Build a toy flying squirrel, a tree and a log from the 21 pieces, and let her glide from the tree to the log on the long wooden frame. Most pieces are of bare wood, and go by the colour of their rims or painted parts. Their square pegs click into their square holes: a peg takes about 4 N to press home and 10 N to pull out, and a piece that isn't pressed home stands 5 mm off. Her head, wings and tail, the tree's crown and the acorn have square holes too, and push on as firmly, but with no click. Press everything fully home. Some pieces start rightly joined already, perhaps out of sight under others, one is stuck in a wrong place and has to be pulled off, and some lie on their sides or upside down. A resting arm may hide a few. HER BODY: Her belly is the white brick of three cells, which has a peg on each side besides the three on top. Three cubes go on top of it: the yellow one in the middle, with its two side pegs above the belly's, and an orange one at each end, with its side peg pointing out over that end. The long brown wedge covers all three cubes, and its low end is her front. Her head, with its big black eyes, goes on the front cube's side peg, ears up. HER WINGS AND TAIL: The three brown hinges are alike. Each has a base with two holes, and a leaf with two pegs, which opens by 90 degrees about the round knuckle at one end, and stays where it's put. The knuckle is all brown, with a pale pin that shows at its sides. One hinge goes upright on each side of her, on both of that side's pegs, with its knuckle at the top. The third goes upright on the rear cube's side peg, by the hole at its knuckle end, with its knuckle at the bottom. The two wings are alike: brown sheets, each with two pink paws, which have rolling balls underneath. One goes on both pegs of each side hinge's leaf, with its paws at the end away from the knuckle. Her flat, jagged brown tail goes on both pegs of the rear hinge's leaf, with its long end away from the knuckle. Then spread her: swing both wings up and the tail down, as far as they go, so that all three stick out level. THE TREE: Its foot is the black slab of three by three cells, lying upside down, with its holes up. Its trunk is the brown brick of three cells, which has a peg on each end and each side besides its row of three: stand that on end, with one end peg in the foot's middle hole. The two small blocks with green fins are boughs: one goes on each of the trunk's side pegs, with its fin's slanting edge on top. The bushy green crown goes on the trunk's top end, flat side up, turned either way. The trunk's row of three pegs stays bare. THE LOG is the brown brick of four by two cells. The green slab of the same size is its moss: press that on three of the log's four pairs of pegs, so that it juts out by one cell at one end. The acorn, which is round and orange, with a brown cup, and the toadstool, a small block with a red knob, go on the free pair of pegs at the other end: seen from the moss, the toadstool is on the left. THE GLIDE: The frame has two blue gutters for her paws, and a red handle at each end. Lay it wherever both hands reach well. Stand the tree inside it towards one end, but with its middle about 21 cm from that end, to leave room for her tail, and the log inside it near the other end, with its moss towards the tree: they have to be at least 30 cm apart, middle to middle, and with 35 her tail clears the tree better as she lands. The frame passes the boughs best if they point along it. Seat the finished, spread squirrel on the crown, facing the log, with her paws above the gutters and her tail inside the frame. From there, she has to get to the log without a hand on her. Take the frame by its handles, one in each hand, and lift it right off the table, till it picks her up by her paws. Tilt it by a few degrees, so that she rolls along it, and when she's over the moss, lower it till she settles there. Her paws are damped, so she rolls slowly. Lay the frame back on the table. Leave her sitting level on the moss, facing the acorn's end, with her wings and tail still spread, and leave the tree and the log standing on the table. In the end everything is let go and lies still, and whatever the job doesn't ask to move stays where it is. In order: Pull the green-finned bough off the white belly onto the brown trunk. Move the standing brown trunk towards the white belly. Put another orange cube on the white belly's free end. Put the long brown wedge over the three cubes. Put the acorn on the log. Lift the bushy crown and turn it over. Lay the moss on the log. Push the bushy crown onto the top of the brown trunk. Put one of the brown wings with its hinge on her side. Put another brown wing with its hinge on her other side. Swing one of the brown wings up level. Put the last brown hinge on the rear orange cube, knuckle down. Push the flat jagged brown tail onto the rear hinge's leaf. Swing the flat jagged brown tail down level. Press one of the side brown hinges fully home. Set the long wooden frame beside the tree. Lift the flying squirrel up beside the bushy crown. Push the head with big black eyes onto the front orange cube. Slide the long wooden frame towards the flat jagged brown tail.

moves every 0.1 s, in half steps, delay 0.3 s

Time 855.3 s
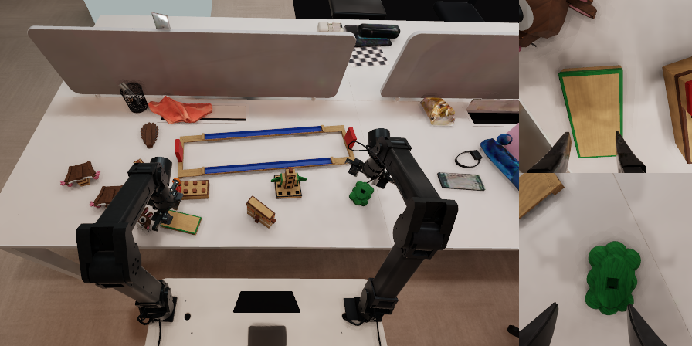C558 R596710372512597521585501447053 L430714340500600501525499597038

R514512504501506497500 L500504500
R512512504
R512516504
R512516504
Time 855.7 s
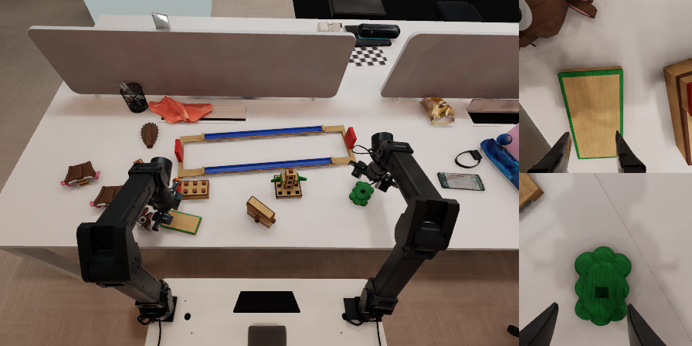C558 R599712372514597521583501444053 L430715340500600500524500597038

R510514505
R510512503501504497500
R510508503
R508504504
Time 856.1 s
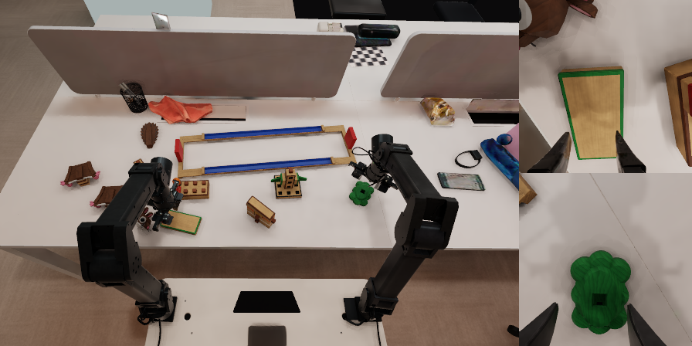C558 R600715372514597521582501443053 L430715340500600500524500597038

R507502502
R507502502
R507500502
R507500502
